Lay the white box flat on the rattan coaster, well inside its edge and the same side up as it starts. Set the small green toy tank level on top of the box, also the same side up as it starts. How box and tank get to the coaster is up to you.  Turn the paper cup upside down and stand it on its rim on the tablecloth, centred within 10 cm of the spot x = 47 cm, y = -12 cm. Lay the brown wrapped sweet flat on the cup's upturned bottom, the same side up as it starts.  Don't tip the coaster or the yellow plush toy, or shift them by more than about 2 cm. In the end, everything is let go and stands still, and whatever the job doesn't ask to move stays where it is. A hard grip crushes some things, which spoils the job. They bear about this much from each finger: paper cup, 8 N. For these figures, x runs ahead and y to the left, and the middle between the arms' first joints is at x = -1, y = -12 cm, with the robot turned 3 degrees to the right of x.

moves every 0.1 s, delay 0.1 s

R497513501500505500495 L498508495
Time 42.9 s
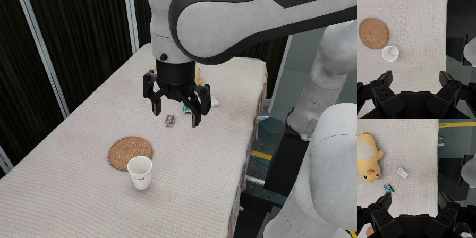C541 R552601466503600497591497459085e655512418 L498596355500600499590500456085e605513304

R494525502500509500495 L496516490
R491535503501511500500 L493523485
R491534503501511501500 L493522485
R491533502501511501500 L493521486
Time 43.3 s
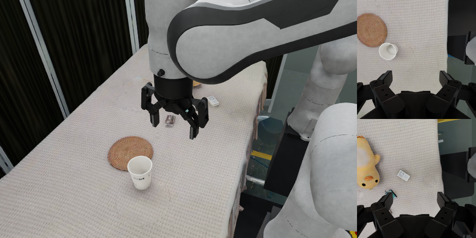C541 R549611467502600498585497447080e650510420 L497603351500600499590500456085e604513305

R492534502500512500500 L493522486
R491534502501512500500 L493523485
R490533503501512501500 L493522485
R491533503501511501500 L493521485
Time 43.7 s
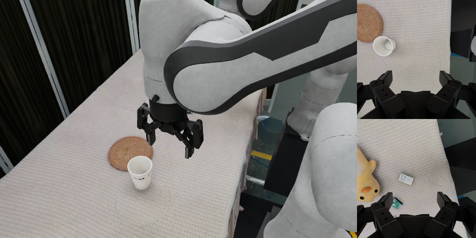C541 R546626468501600498574498433080e640507423 L495612345500600499590500456085e601511306

R492534503500511500500 L493522485
R491534503501512500500 L493523485
R491533502501512501500 L493523486
R494519501501506501500 L495513492
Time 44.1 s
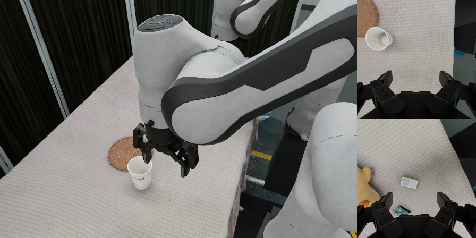C541 R543640469501600499561499421080e627505429 L492621339500600499590500456085e597509308

R496517502500505500500 L496511492
R495517503500507500500 L496511491
R494523502500507500500 L496515489
R495514501501504500500 L497509494
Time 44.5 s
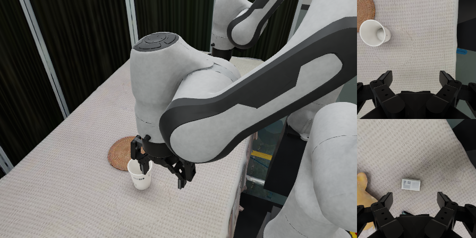C541 R541648470500600499552499415080e618505434 L491627335500600499590500456085e593508309

R496507501501503500500 L497505496
R497507501501504500500 L498505495
R498512502500504500500 L497508494
R497510502 L498507496
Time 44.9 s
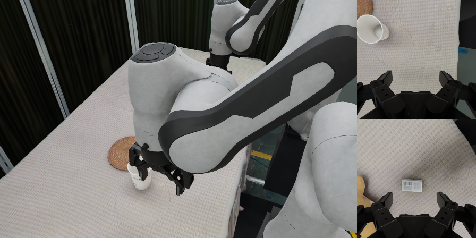C541 R540652470500600499547499412080e613506437 L490629334500600499590500456085e590507310

R497507501500502500500 L498505497
R497506500501503500500 L498505496
R498508500 L498505495
R498508501500502500500 L498505495
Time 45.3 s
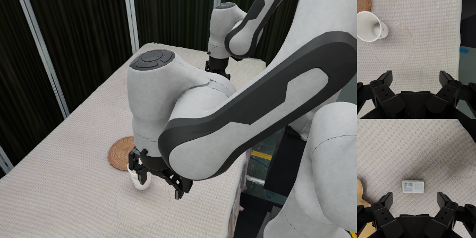C541 R539655470500600500544500410080e609507439 L490631332500600499590500456085e588507311

R498504502 L499503498
R498501501 L499502499
hold
hold
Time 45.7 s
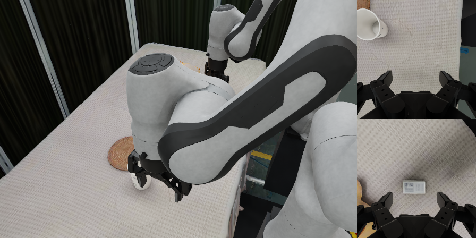C541 R539657470500600500543500410080e607508441 L489632332500600499590500456085e587507311

hold
R500509500
R499517501
R499515501
R498511503
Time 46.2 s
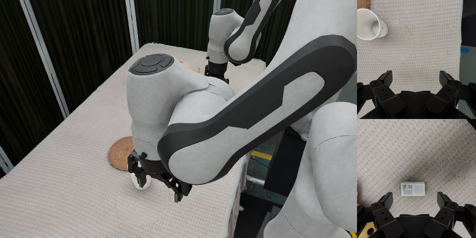C541 R539661470500600499543499410080e604509443 L489633332500600499590500456085e587507311

R499509502
R499513501
R499512501
R498505502
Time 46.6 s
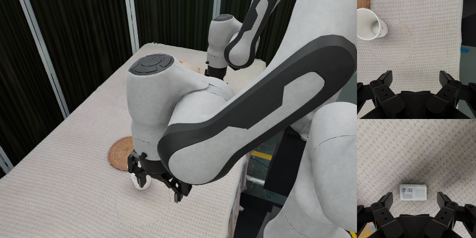C541 R539665470500600499543499410080e599511446 L489633332500600499590500456085e587507311

R499504501
R499506501
R499509501
R499508501
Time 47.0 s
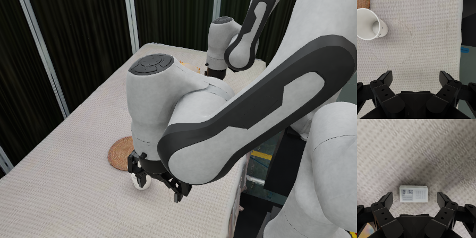C541 R539668471500600499543499410080e597512448 L489633332500600499590500456085e587507311

R499505500
R499502500501500500460
R499501501501500500460
R500501501500500500460
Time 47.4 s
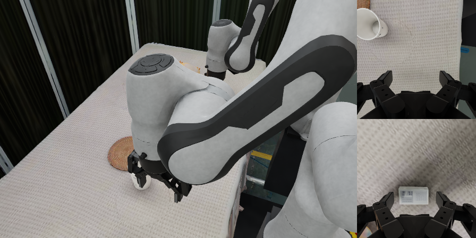C541 R539669470500600500543500410071e595513449 L489633332500600499590500456085e587507311

R500501501500500500460
R499501501500500500460
R500501500500500500460
R500501500500500500460
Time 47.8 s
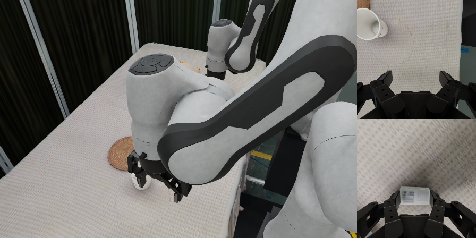C541 R539669471500600500543500410051e596512448 L489633332500600499590500456085e587507311

R499488500500500500460
R498475499
R493467493500497500490
R489470486500494500490
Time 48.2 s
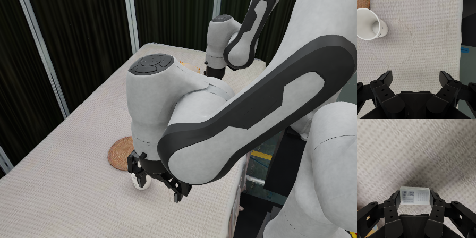C541 R537661470500600500545500410051e599510445 L489633332500600499590500456085e587507311

R482485480499492500490
R477492478499491500490
R475497478500490500490
R476499477500490500490
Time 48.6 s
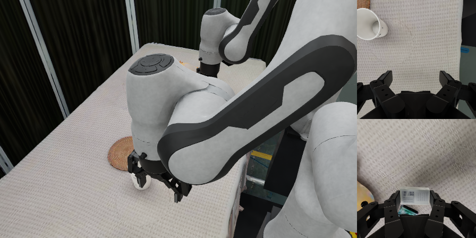C541 R529657462499600500555500416051e602509441 L489633332500600499590500456085e587507311

R477499478500490499490
R476498478500490499490
R475498478500490500490
R475498478500490500490
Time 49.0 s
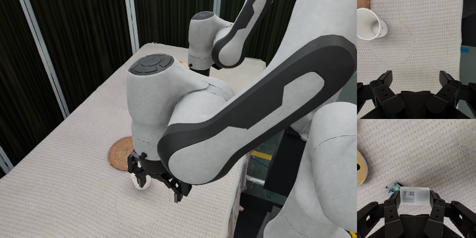C541 R519657453500600500567500426051e597511441 L489633332500600499590500456085e587507311

R476499478500490499490
R475498478500490499490
R475498478500490500490
R476498479500490500490
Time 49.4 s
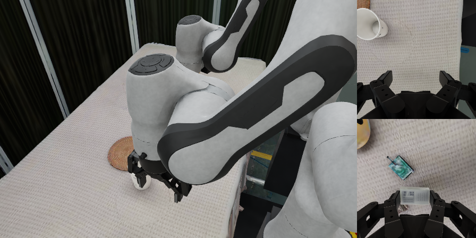C541 R507657442500600500579500438051e590514441 L489633332500600499590500456085e587507311

R476498479500490500490
R475498478500490499490
R475498478500489499490
R475498478500489500490
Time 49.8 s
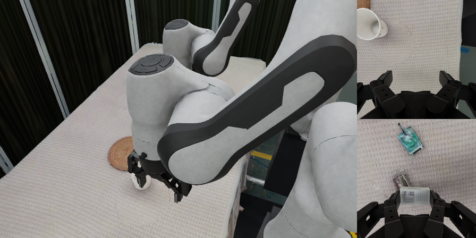C541 R498657433500600499586500450051e584517441 L489633332500600499590500456085e587507311

R475497478500490500490
R476498478501490500490
R475497478501490499490
R475498478500490499490
